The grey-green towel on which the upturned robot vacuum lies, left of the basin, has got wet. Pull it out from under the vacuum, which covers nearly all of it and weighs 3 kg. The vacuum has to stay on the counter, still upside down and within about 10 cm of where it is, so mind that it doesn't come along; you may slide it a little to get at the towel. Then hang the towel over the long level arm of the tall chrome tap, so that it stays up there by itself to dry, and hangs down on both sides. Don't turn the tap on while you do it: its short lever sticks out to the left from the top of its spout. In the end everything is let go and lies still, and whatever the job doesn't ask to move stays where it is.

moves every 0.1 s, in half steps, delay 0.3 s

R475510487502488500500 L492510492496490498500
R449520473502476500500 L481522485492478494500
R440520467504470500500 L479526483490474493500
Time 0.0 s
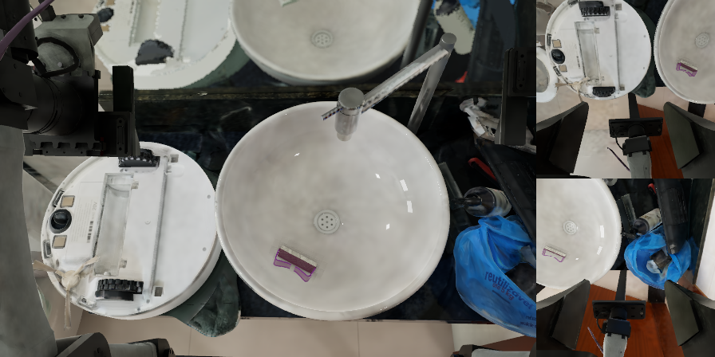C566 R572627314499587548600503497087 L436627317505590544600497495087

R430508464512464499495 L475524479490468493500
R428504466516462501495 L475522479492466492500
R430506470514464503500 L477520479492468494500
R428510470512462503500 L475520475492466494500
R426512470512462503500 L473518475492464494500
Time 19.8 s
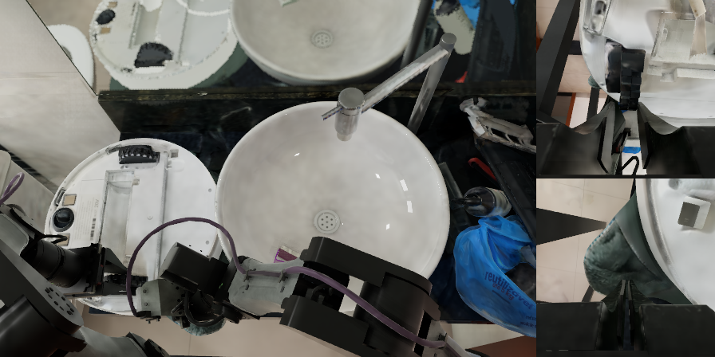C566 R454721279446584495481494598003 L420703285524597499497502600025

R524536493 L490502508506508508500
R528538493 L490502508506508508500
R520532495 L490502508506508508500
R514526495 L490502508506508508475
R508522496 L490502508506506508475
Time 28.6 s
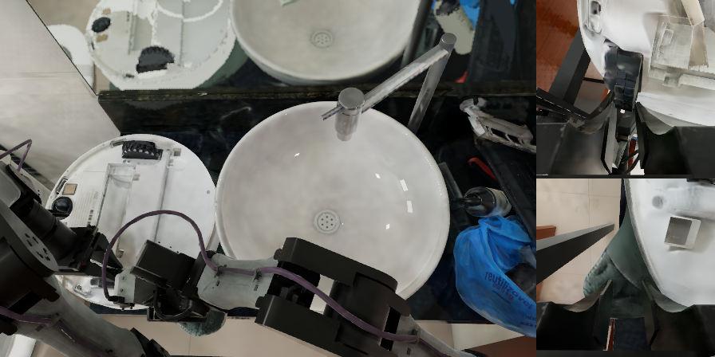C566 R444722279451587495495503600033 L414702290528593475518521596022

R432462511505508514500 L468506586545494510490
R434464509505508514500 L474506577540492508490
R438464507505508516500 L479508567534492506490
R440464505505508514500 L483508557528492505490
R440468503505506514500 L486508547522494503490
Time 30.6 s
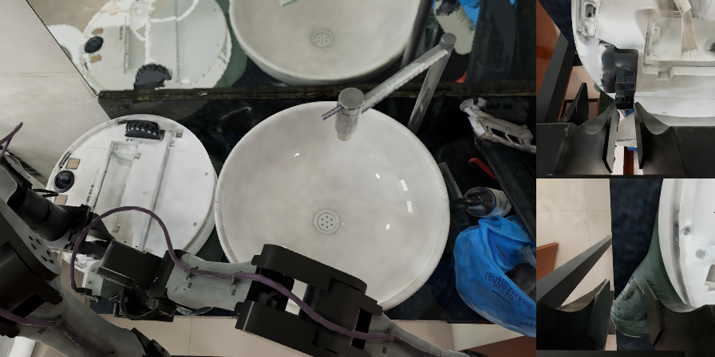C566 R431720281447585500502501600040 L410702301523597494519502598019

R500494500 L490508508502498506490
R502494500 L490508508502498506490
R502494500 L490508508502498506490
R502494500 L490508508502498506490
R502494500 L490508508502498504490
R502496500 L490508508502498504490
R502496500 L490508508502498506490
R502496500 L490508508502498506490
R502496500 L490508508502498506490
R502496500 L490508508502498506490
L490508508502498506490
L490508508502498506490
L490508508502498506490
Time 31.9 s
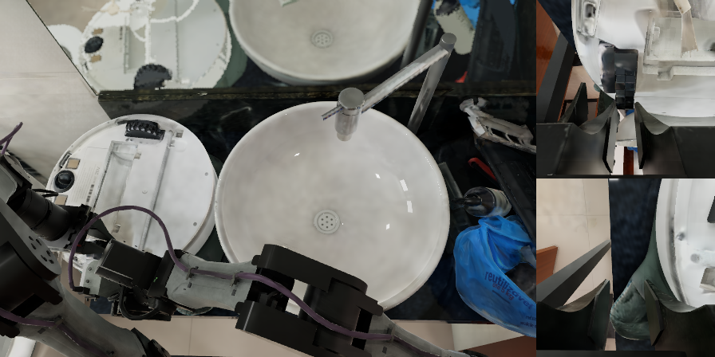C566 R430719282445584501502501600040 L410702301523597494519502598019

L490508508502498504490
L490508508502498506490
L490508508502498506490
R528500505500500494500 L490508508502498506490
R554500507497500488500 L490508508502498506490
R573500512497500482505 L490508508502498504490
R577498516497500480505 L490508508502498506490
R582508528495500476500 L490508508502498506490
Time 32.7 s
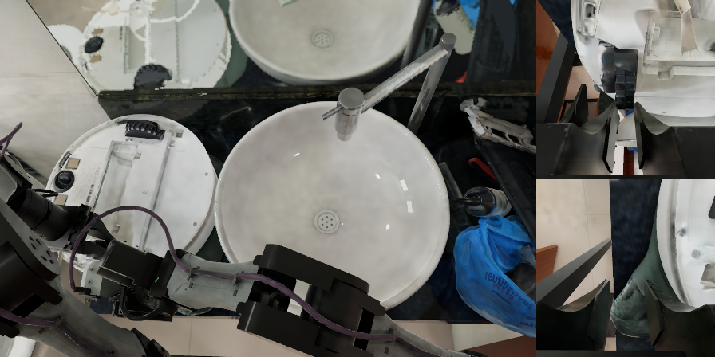C566 R433719281447585500502501600040 L410702301523597494519502598019

R581520526495500472500 L490508508502498506490
R567524517493500474500 L490508508502498506490
R561528509493500476500 L490508508502498506490
R554530505493498478500 L490508508502498506490
R552532507493500478500 L490508508502498506490
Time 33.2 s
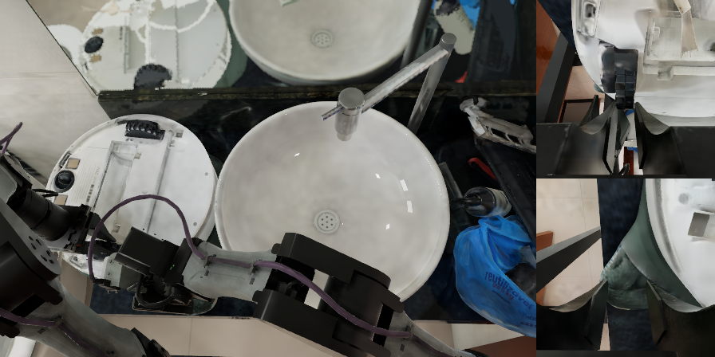C566 R442718286453588501502500600044 L410702301523597494519502598019

R546532506493500480500 L490508508502498504490
R542536502493500482500 L490508508502498506490
R536540498493500484500 L490508508502498506490
R536544496493500484500 L490508508502498506490
R536550496491502484500 L490508508502498504490
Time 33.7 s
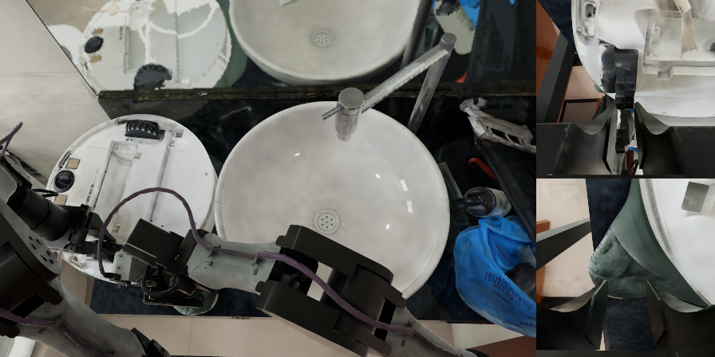C566 R447719288457590500501501600044 L410702301523597494519502598019

R534556496491502484500 L490508508502498504490
R532558496491502484500 L490508508502498506490
R532556494491502484500 L490508508502498506490
R532556494491502484500 L490508508502498506490
R532556494491502484500 L490508508502498506490
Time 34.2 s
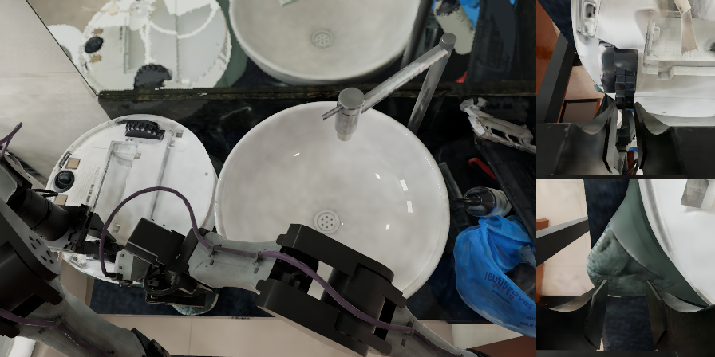C566 R448719288458591500501501600044 L410702301523597494519502598019

R532556494491502484500 L490508508502498504490
R532556494491502484460 L490508508502498506490
R528550495493500486460 L490508508502498506490
R522534493493500490473 L490508508502498506490
R512514493496500494500 L490508508502498504490
R508508494 L490508508502498504490
R508508494 L490508508502498506490
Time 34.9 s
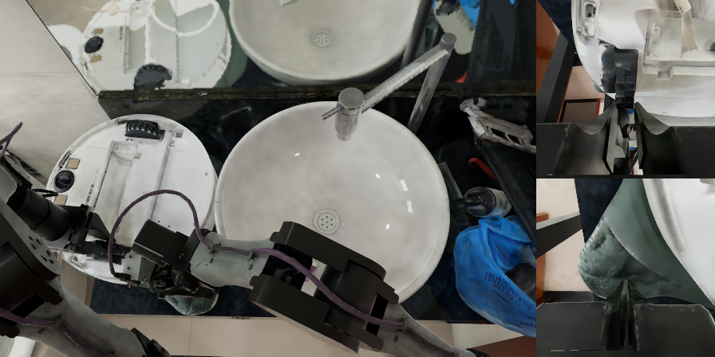C566 R450725288462592499502502600000 L410702301523597494519502598019

R506508494 L490508508502498506490
R506506496 L490508508502498506490
R506506496 L490508508502498506490
R506506496 L490508508502498504490
R506506496 L490508508502498506490
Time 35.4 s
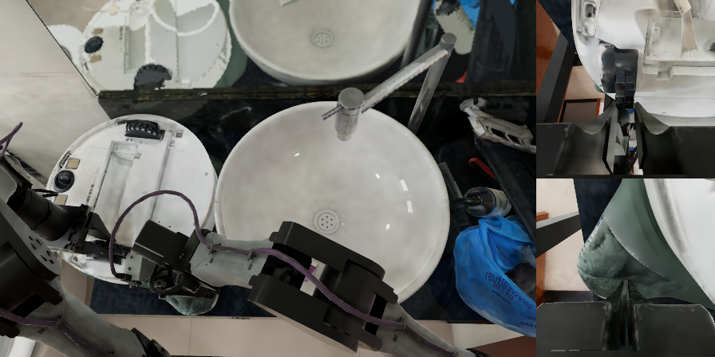C566 R450725288462593498502503600000 L410702301523597494519502598019

R506506496 L490508508502498506490
R506504496 L490508508502498504490
R506504496 L490508508502498504490
R506504496 L490508508502498506490
R504504496 L490508508502498506490
R506504496 L490508508502498506490
R506504496 L490510508502498504490
R506504496 L490508508502498506490
R501482488498500500514 L490508508502498506490
R499460480498500500511 L490508508502498506490
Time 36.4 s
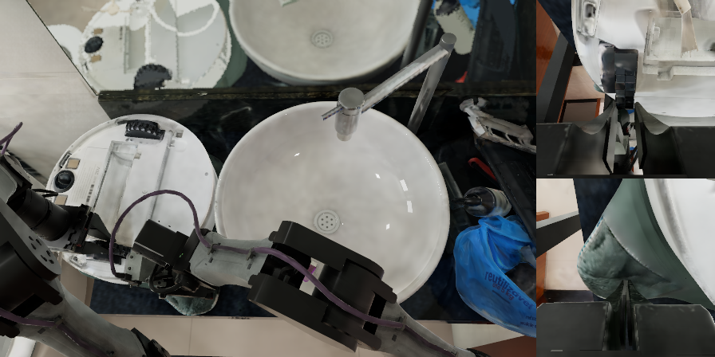C566 R450726288462593498502503600000 L410702301523597494519502598019

R490456466492502508534 L490508508502498504490
R484456461489508515526 L490508508502498504490
R480462457489510519533 L490508508502498506490
R478470461489510521520 L490508508502498506490
R474476465491508518512 L490508508502498504490
R473480477495508518500 L490508508502498504490
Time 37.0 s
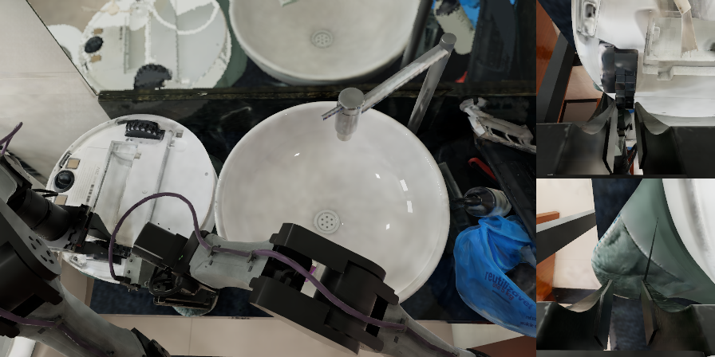C566 R450724284461592492503510599040 L410702301523597494519502598019

R475484479497506516500 L490508508502498506490
R475488477497504516500 L490508508502498506490
R475490477497502514500 L490508508502498504490
R477496477497502512500 L490508508502498504490
R479502477497502512500 L490508508502498506490
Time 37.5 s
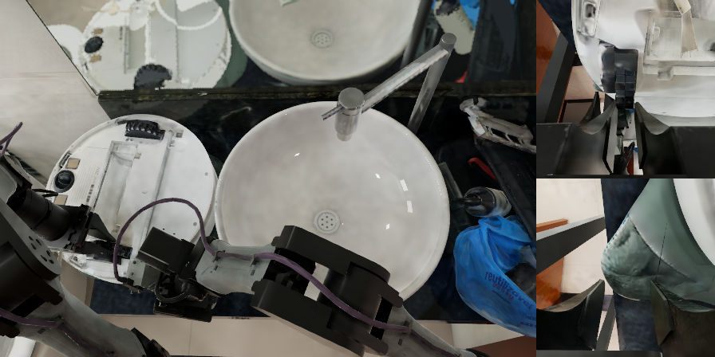C566 R450725282458590492506512599052 L410702301523597494519502598019

R479508477497500512500 L490508508502498506490
R479506477497500512500 L490508508502498504490
R479506477497500512500 L490508508502498504490
R479506477497500510500 L490508508502498506490
R479506477497500510500 L490508508502498506490
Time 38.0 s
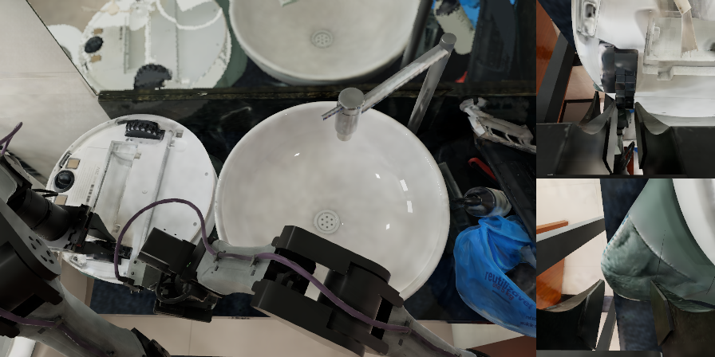C566 R450725282457590492507512599052 L410702301523597494519502598019

R479506477497500510460 L490508508502498506490
R479506477497500510460 L490508508502498506490
R481508479497500510460 L490508508502498506490
R482516495503504510474 L490510508502498504490
R482508507505506510485 L490508508502498504490
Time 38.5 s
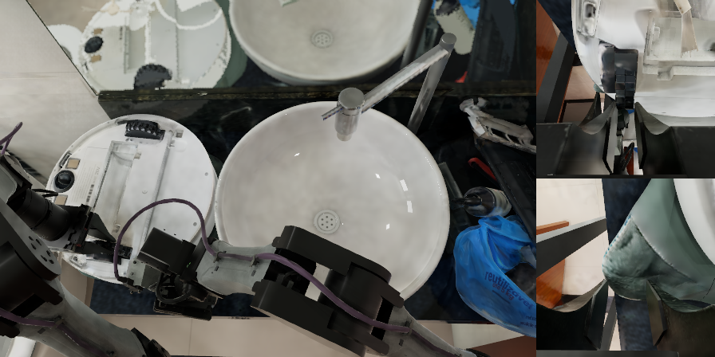C566 R450724279457589488505515599026 L410702301523597494519502598019

R482506509505506510485 L490508508502498506490
R482506509504506508485 L490508508502498504490
R482506509504506508490 L490508508502498506490
R482504509504506508490 L492508508502498504490
R482504509504506508490 L490508508502498506490
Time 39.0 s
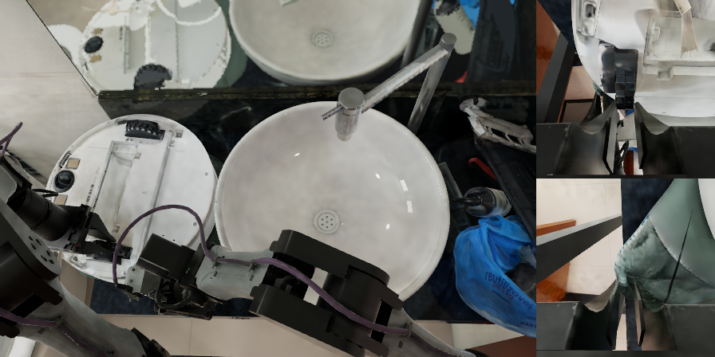C566 R450725278457589487504516599016 L410702301523597494519502598019

R482506509504506508490 L490508508502498504490
R482504509504506508490 L490508508502498504490
R482506509504506508490 L490508508502498506490
R482506509504506508490 L490508508502498506490
R484506509504506508490 L490508508502498504490
R482504509504506508490 L490508508502498504490
R482504509504506508490 L490508508502498506490
R484504509504506508490 L490510508502498506490
R484506509504506508490 L490508508502498504490
R482504509504506508490 L490508508502498504490
R488502505502504504490 L494500506500498504490
R494498500500500500490 L496492504496500502490
R494498500 L498482504492500502490
R492498500 L500472504490500503490
R492498500 L500466508486500503490
R492498502 L503460510484500503490
R492498502 L507456512482498501490
R492498502 L511456513482496501490
R492496502 L515464511484494499490
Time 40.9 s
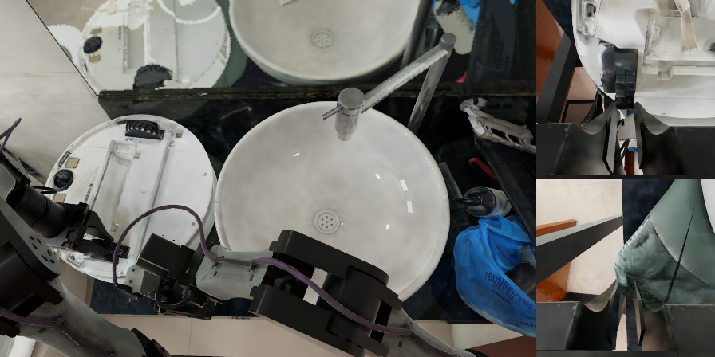C566 R450726278457589487504517599016 L409700302521597491520505598019

R492496502 L514474509488494497490
R496494498 L514482509492496496490
R502492494 L512484509494498496490
R507492490 L512484509494498496490
R513490485502498502490 L512484509494498496490
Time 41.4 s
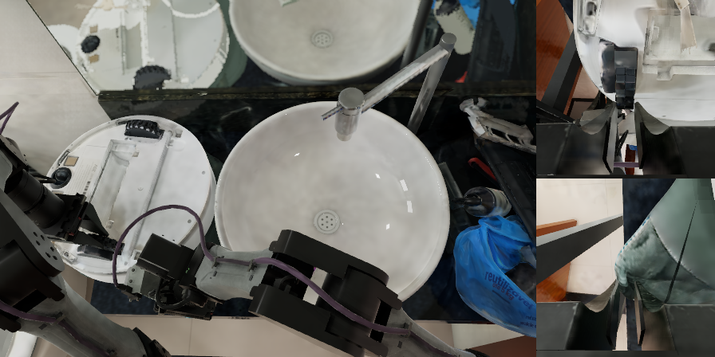C566 R450726278457589486504517599016 L408696303519597486521510597019

R523490479502496502490 L512484509494500496490
R531488472502494500490 L512486509494500496490
R538488468500492498490 L512486509494502496490
R546488464500490494490 L512486509494502498490
R552488457498490492490 L514486509494502498490
R558488451495490490490 L514488509494504498490
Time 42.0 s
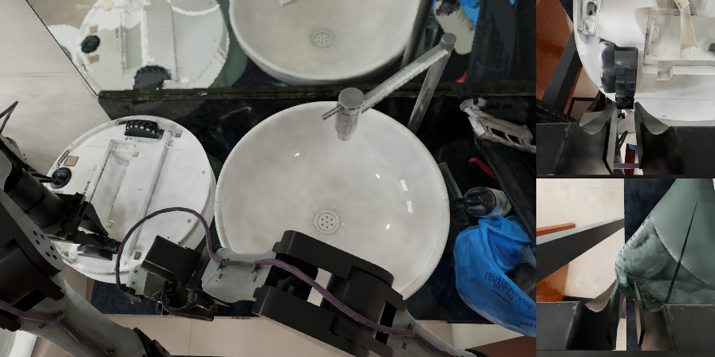C566 R450726277453587488502515599016 L408696303519597485521510597019

R557488447493488488490 L514488509494504496490
R555486443489488489490 L514488509494504496490
R555486439487488487490 L514488509494504496490
R549486439485490487490 L514488509496504496490
R551486435485490487490 L514490509496504496490
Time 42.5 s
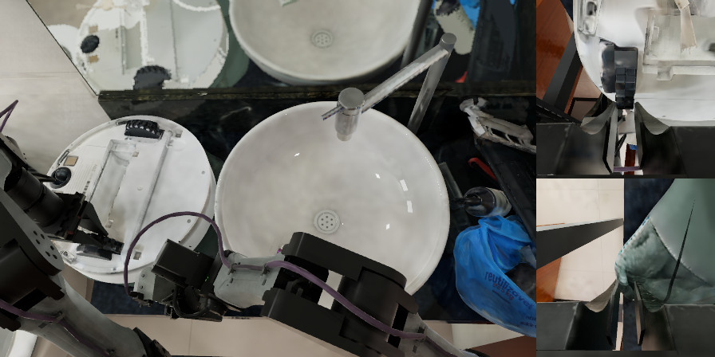C566 R454725278451587491499509600016 L408696303519597485521511597019

R553484433483490487490 L514490509496506496490
R556484429483488487490 L514490509496506496490
R554484427481488485490 L514490509496506496490
R550486427479488485490 L514490509496506496490
R546486428479490485490 L514490509496506496490
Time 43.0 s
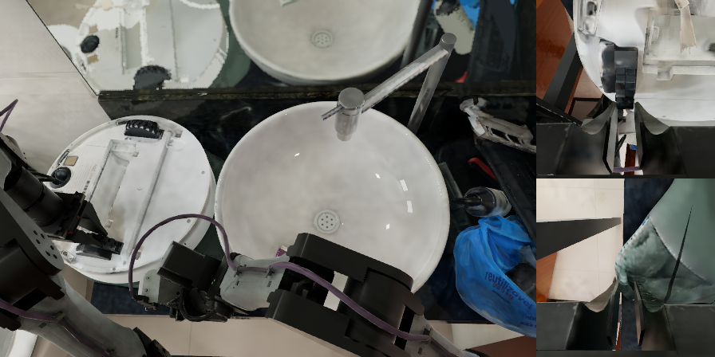C566 R456725278451587493498506600016 L408695303519597485521511597019

R546486428479490485490 L514490507496506496490
R546484428477490485490 L514490509496506496490
R544484428477490485490 L514490507496506496490
R544484428477492485490 L514490509496506496490
R544484428477492485490 L514490507496506496490
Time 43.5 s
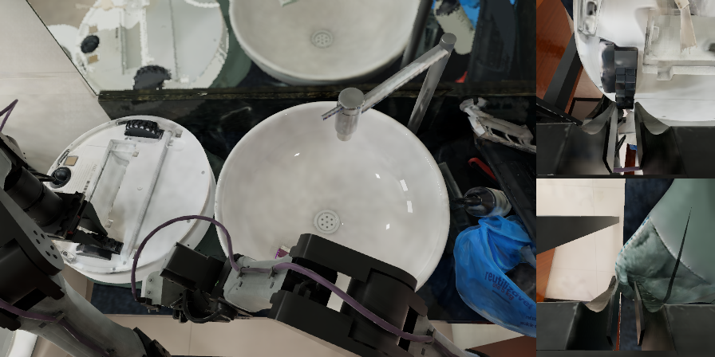C566 R456725278451587494497506600016 L408695303519597485521511597019

R544484428477492485490 L514490509496506496490
R544484428477492485490 L514490507496506496490
R544484428477492485490 L514490509496506496490
R542484428477492485490 L514490507496506496490
R542484428477492485490 L514490509496506496490
R542484428477492485490 L514490509496506496490
R544486428477492485490 L514490509496506496490
R500500500500500500490 L500500500500500500490
hold
R504502496
R504500494
R504498494
R504498494
R505496486496500498490 L502492496496498496490
R505494480494500498490 L500484494494496492490
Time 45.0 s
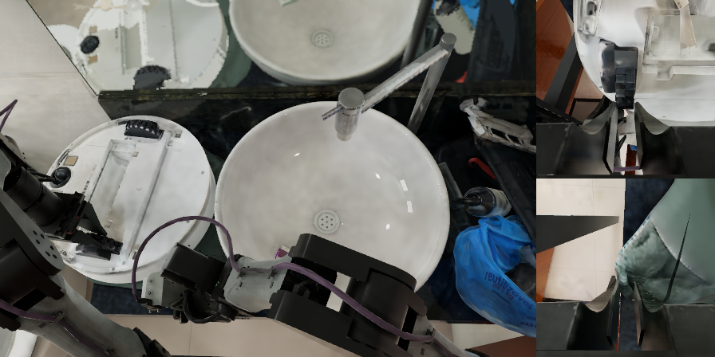C566 R456726278451587494496505600016 L408696303518597485521511597019

R506492470492500498490 L499478488491496488490
R506490458488500499490 L499472482489494487490
R507488446486500499490 L503470474487492487490
R509488433484502499490 L510468463485492485490
R512486425482502497490 L516470453483494483490
R514484417478500497490 L519468443481494483490
R517482407476498495490 L523466435479494481490
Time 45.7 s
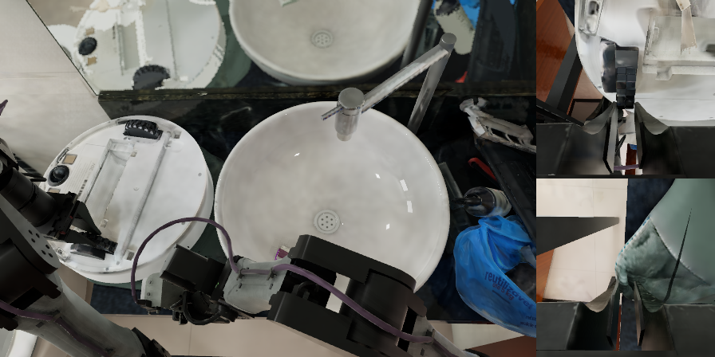C566 R456726277450586494496505600016 L405695303519597487521508597019

R521482403472498493490 L526464427477494479490
R521482411474498493490 L530462426477494479490
R522484427476498493490 L534462428475496481490
R521482439478498495490 L539462438473496481490
R519482443478498495490 L539462450473496481490
